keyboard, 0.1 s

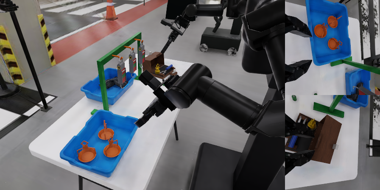R 153 570 1410, -46 88 11, 29 3 96, 38. L -8 559 635, -53 80 29, 47 -1 88, 66. Camera 721, 0 57 83, 100 0 0

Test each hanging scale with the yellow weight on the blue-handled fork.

R> d6 f3 s2 q4
